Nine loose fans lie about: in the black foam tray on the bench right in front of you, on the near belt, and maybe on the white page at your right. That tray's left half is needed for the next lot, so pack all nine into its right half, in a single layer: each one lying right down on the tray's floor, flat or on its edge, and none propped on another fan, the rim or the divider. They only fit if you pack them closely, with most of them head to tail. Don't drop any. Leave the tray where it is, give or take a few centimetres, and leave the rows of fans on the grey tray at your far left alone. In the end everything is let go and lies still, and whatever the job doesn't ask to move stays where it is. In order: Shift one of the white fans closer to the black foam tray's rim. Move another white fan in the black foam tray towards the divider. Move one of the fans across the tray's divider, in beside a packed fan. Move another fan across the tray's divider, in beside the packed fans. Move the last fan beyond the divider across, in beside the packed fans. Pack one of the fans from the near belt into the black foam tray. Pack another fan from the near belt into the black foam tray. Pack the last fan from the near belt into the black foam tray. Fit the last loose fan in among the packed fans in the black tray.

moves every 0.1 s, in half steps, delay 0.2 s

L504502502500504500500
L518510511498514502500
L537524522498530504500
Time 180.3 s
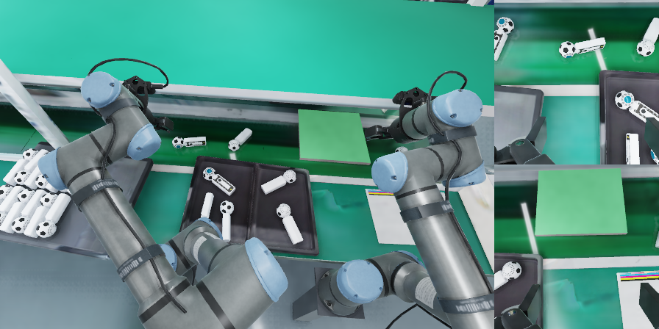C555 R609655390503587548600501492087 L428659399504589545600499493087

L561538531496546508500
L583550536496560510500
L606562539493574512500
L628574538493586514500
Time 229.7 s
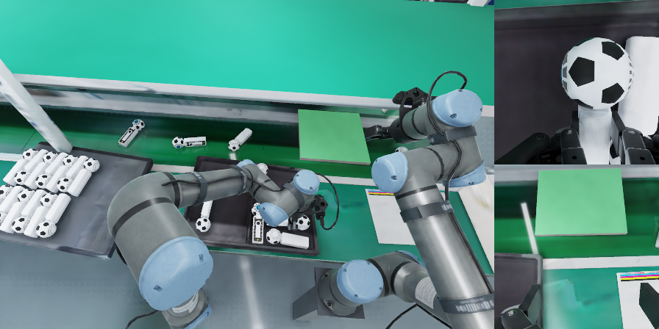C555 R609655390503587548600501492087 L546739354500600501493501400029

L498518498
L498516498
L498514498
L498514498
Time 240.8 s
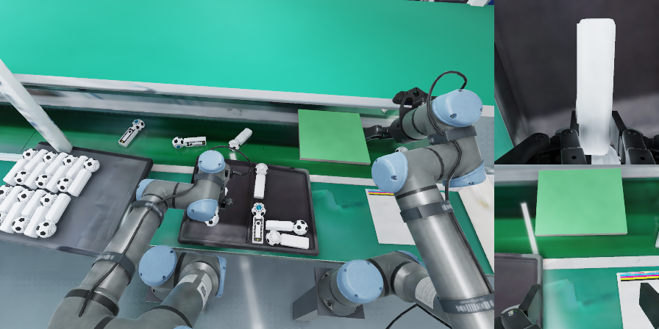C555 R609655390503587548600501492087 L474730363496600501595504469030

L508498502500506500490
L527490515498524502490
L561480531496550502490
L598476544496574504490
L634480546496590504490
L664490539494602506490
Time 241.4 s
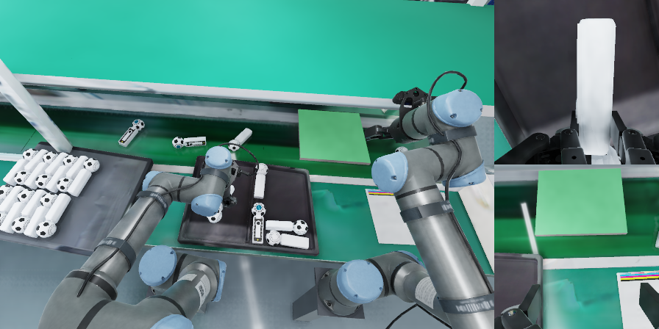C555 R609655390503587548600501492087 L481728367496600500587504451030

L689502524494608506490
L704518503494608506490
L701532483494602506490
L682540468494588506490
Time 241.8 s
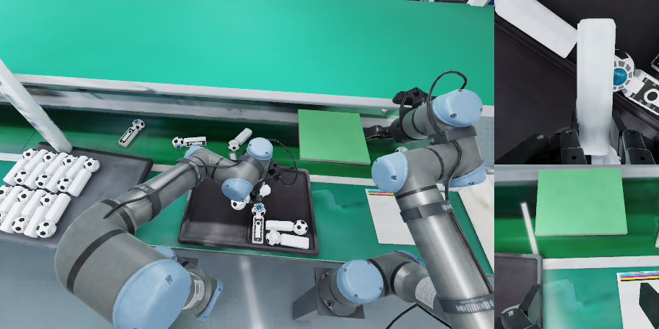C555 R609655390503587548600501492087 L511726373493600501540504409030

L644538462496570504490
L591526470498544502490
L541512484500520500490
L510502496
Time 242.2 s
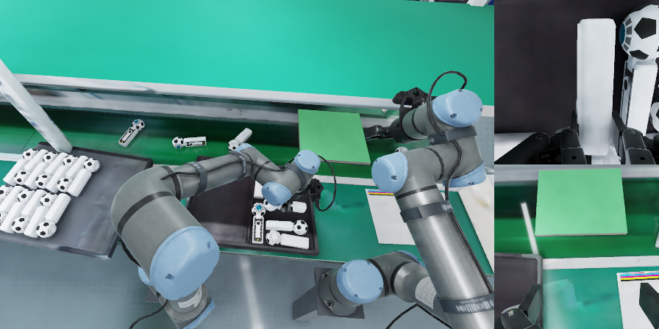C555 R609655390503587548600501492087 L543734366490599502486500401030

hold
hold
hold
L502510498498498492490
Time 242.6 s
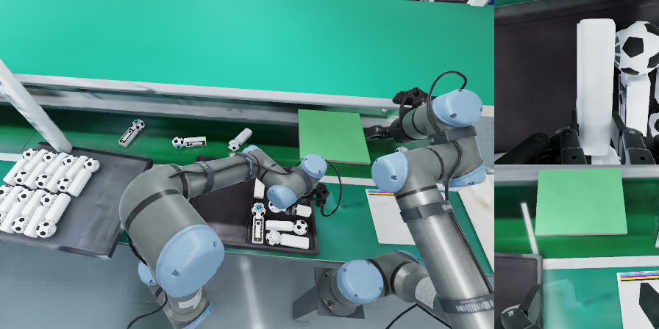C555 R609655390503587548600501492087 L544734366490599502484501401030

L502520496497498486490
L500518498497498488490
L500518500498500492490
L500518502
L500520500
